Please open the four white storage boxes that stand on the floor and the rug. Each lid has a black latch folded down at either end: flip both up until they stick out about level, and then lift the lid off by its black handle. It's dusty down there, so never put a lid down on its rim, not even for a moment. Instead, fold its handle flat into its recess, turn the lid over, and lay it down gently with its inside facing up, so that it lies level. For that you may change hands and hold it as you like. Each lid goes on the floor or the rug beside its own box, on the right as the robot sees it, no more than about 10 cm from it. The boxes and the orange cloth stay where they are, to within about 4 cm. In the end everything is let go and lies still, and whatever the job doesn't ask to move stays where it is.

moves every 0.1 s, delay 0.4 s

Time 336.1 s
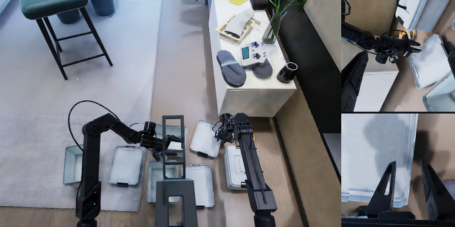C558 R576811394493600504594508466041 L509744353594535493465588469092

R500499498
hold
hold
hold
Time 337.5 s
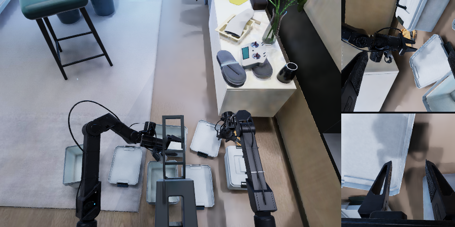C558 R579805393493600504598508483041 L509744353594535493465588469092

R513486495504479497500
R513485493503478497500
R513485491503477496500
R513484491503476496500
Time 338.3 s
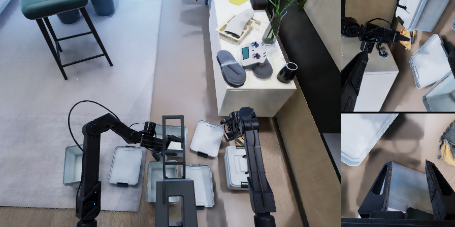C558 R588795388496599510590499544041 L509744353594535493465588469092

R509484489503477495500
R508484488502477496500
R507485487502478495500
R507485488502480495500
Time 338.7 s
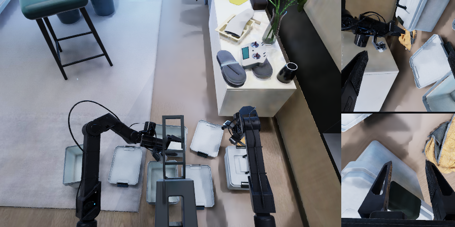C558 R592789385498599513568492573041 L509744353594535493465588469092

R505486488501481496500
R505487489501482496500
R505489490502484496500
R504490491502486496500
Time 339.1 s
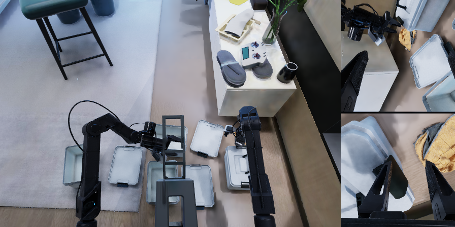C558 R595783380499599516540486590041 L509744353594535493465588469092

R503492492501488496500
R502493494500491497500
R501495496500493498500
R501497498501496499500
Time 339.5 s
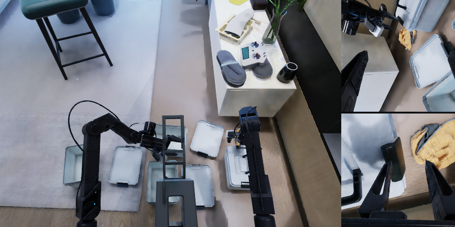C558 R596779376501598518516482597041 L509744353594535493465588469092

hold
hold
hold
hold
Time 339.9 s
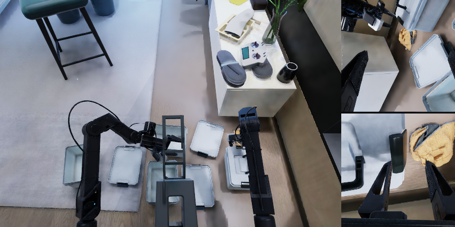C558 R597777374502598519506481598041 L509744353594535493465588469092

hold
R502499503
R503499505500499500500
R504499507
R503500505
R503500504
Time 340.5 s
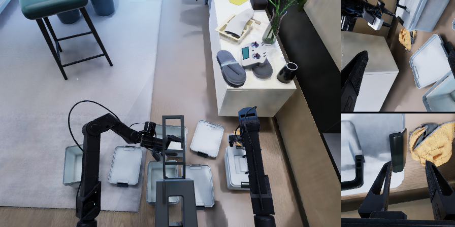C558 R597777374502598519505481598041 L509744353594535493465588469092

R503500504499499500500
R503500505
R503501505
R503501503
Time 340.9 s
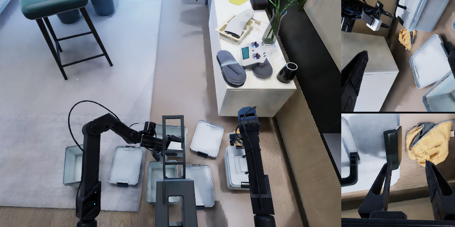C558 R598776376502598520504480598041 L509744353594535493465588469092

R503503502
R503504501
R503504501500499500500
R503504501
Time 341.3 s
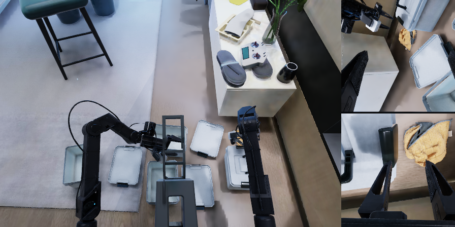C558 R599775378501598519503481598041 L509744353594535493465588469092

R502503501
R501504500
R501504500
R500504499
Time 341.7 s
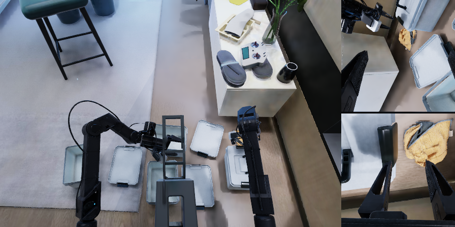C558 R600776378501598519503481598041 L509744353594535493465588469092

R500504498
R500505498
R500505498
R500505496
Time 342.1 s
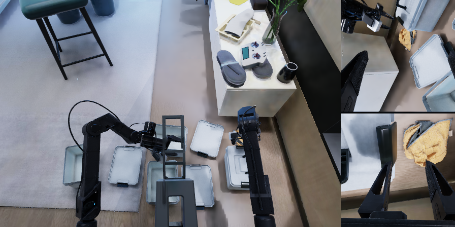C558 R600777378501598520502480598041 L509744353594535493465588469092

R500504497
R500503498
R500502499
R500502499
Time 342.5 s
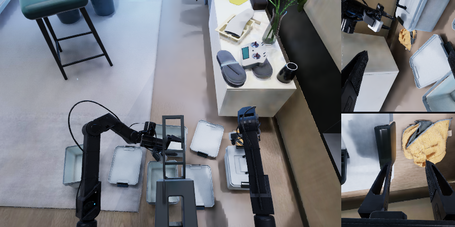C558 R600778378502598520502480598041 L509744353594535493465588469092

R500502499
hold
hold
hold
hold
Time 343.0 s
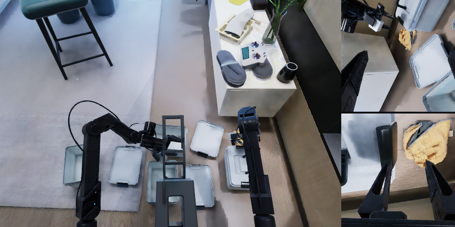C558 R600778378502598520502480598041 L509744353594535493465588469092

R500503498
R499506497
R499506497
R499506497499501501500
R500505497
R500505497
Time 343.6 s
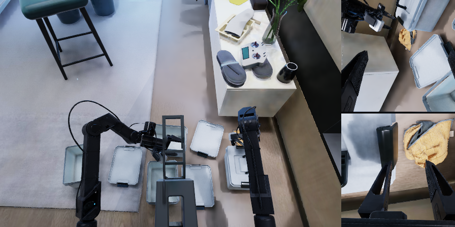C558 R600779378502598520502480598041 L509744353594535493465588469092

R499505498
R499506498
R500505499
R500504499
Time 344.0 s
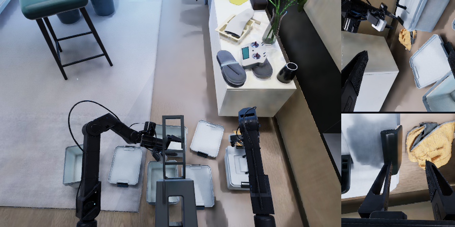C558 R600781377501598520503480598041 L509744353594535493465588469092

R500504500
R500504500
R500503500
R500503500
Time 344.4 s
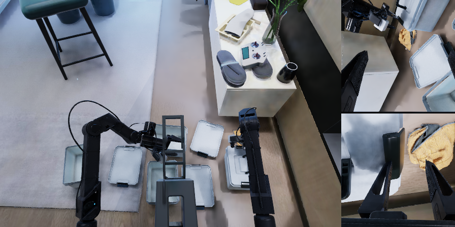C558 R600783376501598519503481598041 L509744353594535493465588469092

R500504500
R500505500
R500505500
R500506500
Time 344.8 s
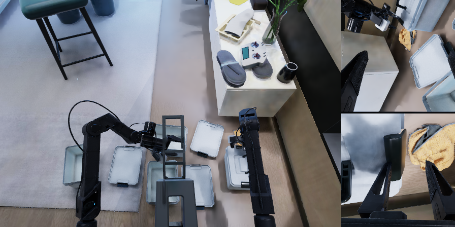C558 R600784376501598519503481598041 L509744353594535493465588469092

R500506501
R500506501
R500504501
R500502502
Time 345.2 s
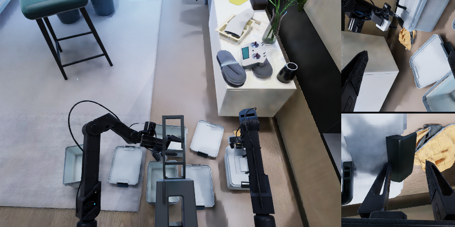C558 R600785375501598518503482598041 L509744353594535493465588469092

R500501503
R500501502
R500500502
R500500502
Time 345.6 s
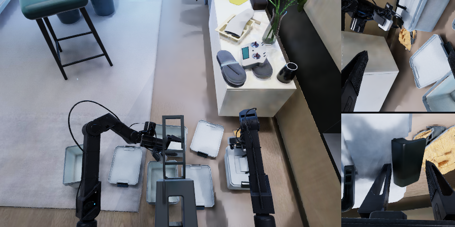C558 R600787375501598518503482598042 L509744353594535493465588469092

R500499502
R500499502
R500499502
R500499502
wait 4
R500498498
R500495495
R500491494
R499488494
R500487494
R500487493
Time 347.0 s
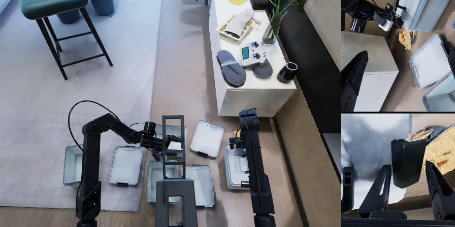C558 R600787376501598519503481598042 L509744353594535493465588469092

R501487493
R501487495
R501487495
R500487495
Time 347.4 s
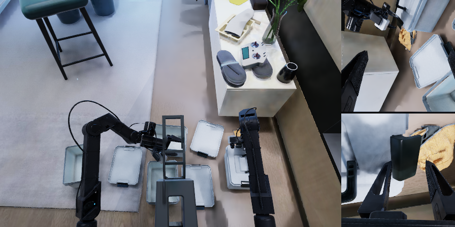C558 R599782375501598520503480598042 L509744353594535493465588469092

R500492495
R500497495
R501500494
R501500494
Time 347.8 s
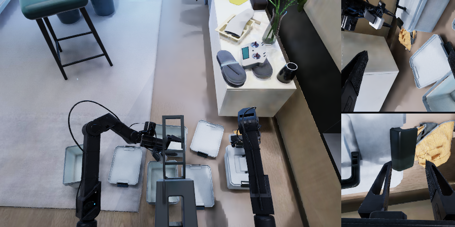C558 R599777375501598520503480598042 L509744353594535493465588469092

R500500497
hold
hold
hold
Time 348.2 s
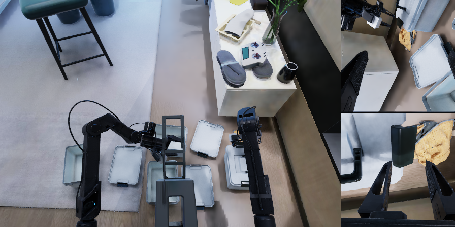C558 R600776374501598519503481598042 L509744353594535493465588469092

R496498491498500500500
R486494470493501501500
R475487446487501501500
R470482430484500502500
R472480432485499503500
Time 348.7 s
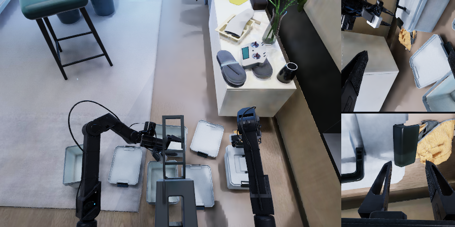C558 R600776373501598518503482598042 L509744353594535493465588469092

R482485450489499502500
R492493478495499501500
R498499495
hold
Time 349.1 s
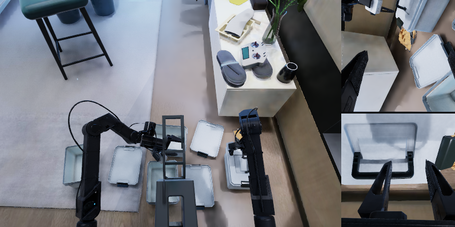C558 R591770349500600499503501600042 L509744353594535493465588469092

hold
hold
R507508481494499499500
R521518437481499499500
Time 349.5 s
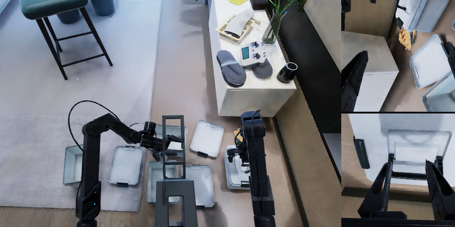C558 R589768343500600494503506600042 L509744353594535493465588469092

R529518399471502500500
R524509406474506500500
R511501452487505500500
R504499488497502499500
R502501501
hold
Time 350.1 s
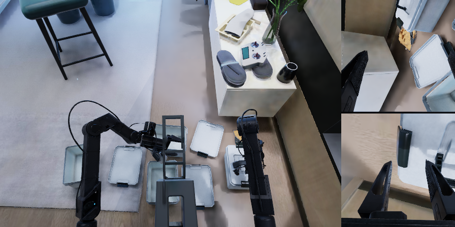C558 R597773314499594466502534594042 L509744353594535493465588469092

hold
hold
hold
R500503503
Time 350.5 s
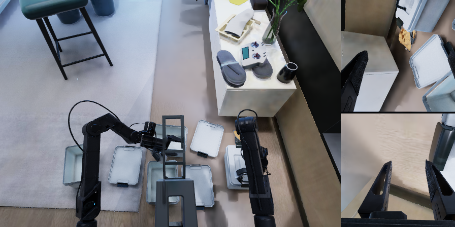C558 R598773311499593464503536593042 L509744353594535493465588469092

R500507505
R500509506
R500510506
R499509506
R499509506
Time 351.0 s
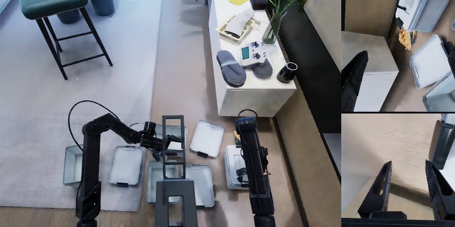C558 R598774312500593464504536593042 L509744353594535493465588469092

R499510504
R500511503
R500509502
R500508502
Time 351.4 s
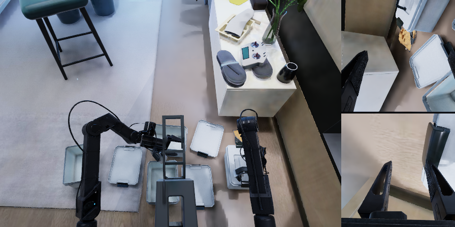C558 R598777314500593464504536593042 L509744353594535493465588469092

R500506501
R500504500
R499504501
R499505502
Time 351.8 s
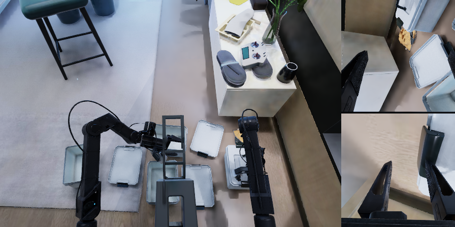C558 R598780315499593464504536593042 L509744353594535493465588469092

R499506502
R500507500
R500507499
R499507496
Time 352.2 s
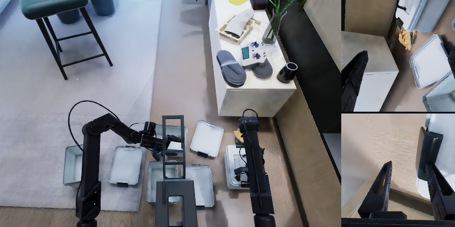C558 R598782315500593464504536593042 L509744353594535493465588469092

R499505496
R499504496
R499502497
R499501498
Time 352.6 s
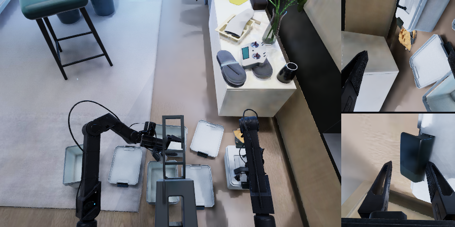C558 R598784316500594465503535594042 L509744353594535493465588469092

R499499501
R499497503
R499492504
R500488505
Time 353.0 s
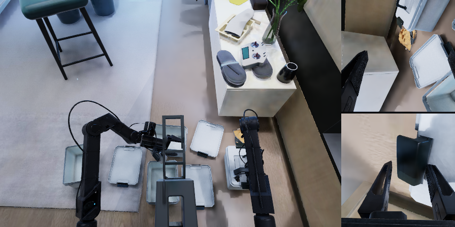C558 R598785316500594465503535594042 L509744353594535493465588469092

R500487506501501499500
R501487506501503498500
R500486503500508497500
R500486502500511496500
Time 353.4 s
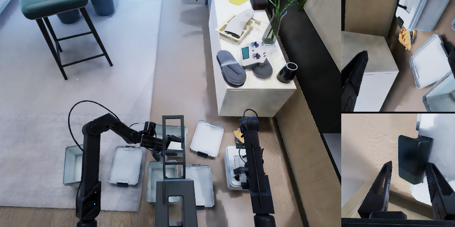C558 R597782316499593463504537593042 L509744353594535493465588469092

R500486502500511495500
R501485501500511495500
R500485501501512495500
R501486501501512495500
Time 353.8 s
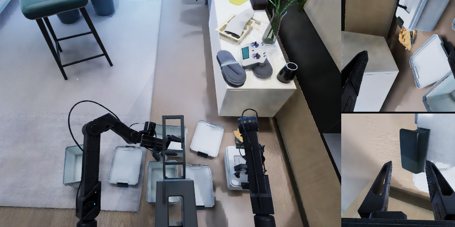C558 R598777317499593464515536592042 L509744353594535493465588469092

R500486501500511496500
R500485500499512495500
R500485501500512495500
R501486502501511495500
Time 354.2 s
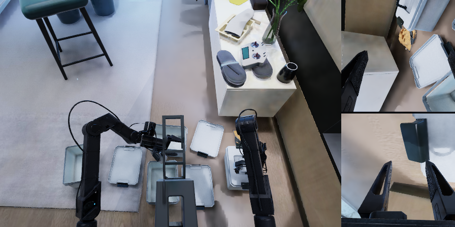C558 R598772318499594465532533589042 L509744353594535493465588469092

R501491501500507497500
R500497501
hold
hold
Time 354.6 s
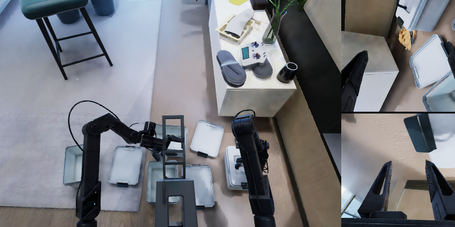C558 R598766317499593464549532581042 L509744353594535493465588469092

hold
R501500503501502500500
R501502509501507499500
R503504517501514498500
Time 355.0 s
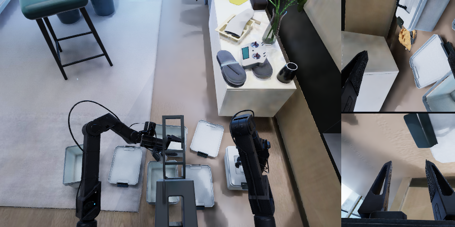C558 R598766317500593464551531580042 L509744353594535493465588469092

R504506526502520498500
R507507532501526497500
R508508536501529497500
R509507539501530497500
R509506538501530498500
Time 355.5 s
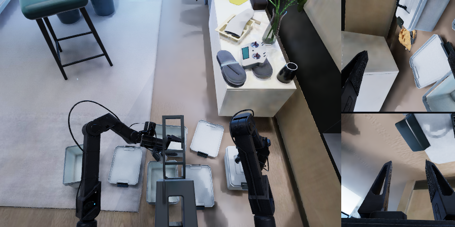C558 R598767324495594467566528569042 L509744353594535493465588469092

R509504536500529498500
R509503532499527498500
R508502528499523499500
R507502521499517500500
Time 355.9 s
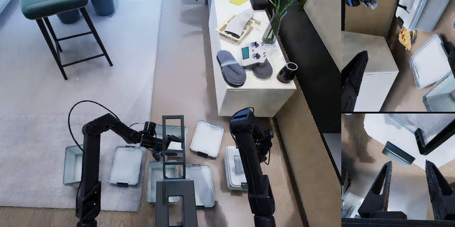C558 R600769339484595473591525534042 L509744353594535493465588469092

R505501512500510500500
R503501505500504500500
hold
hold
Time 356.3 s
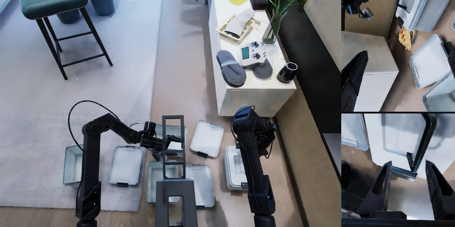C558 R602770350477595478597524501042 L509744353594535493465588469092

hold
hold
R501504495
R501508491
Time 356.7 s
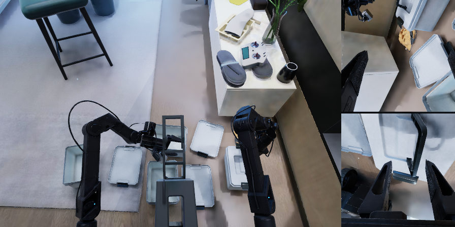C558 R602770351476595479597524498042 L509744353594535493465588469092

R501511488
R501511486499501500500
R500512488
R499512489
R496513492
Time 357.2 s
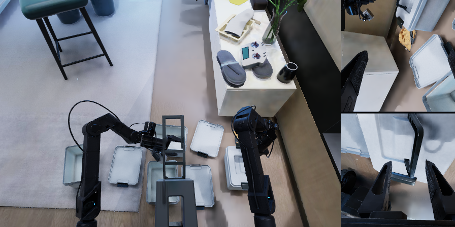C558 R603772349477595479597524498042 L509744353594535493465588469092

R495514495
R493512498
R492510498
R494506498500500500460
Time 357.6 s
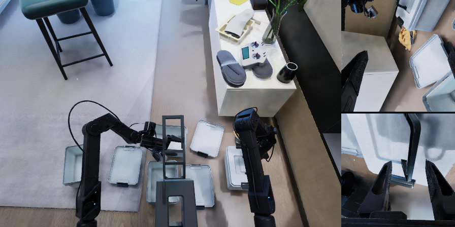C558 R604776346477595479597523497042 L509744353594535493465588469092

R497502498500500500460
R498500499500500500472
R498500499500500500491
R498500499499500500491
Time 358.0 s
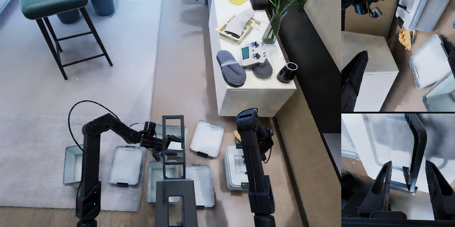C558 R602780346477595479597523497027 L509744353594535493465588469092

R498500499499500501491
R498498500
R499495499
R500492499
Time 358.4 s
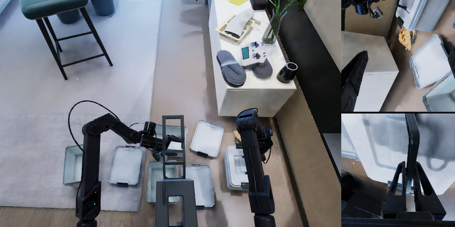C558 R602780346477595479597522497009 L509744353594535493465588469092

R500491500
R501488501
R501485501
R502484502
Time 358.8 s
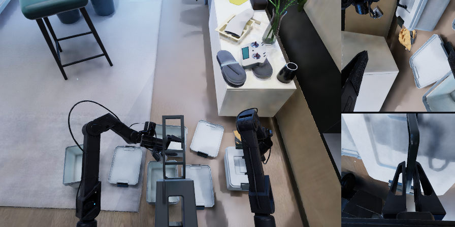C558 R601779344475594478597524496008 L509744353594535493465588469092

R502485503
R502485503
R501484502
R501490502
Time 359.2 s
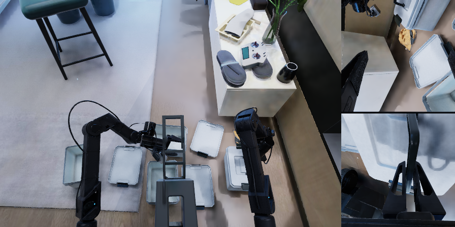C558 R601775344475594477597525495008 L509744353594535493465588469092

R501496503
R501498503
R501498502
R501499502
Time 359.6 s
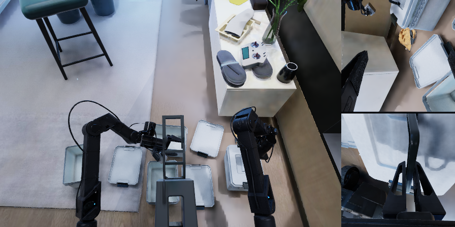C558 R601770344475594477597524495008 L509744353594535493465588469092

R501499502
R501499502
hold
hold
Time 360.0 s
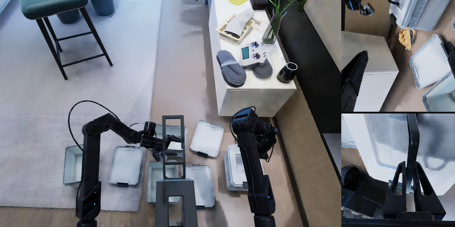C558 R601770344476594477597524495008 L509744353594535493465588469092

hold
hold
R496499500
R487497500498500503492
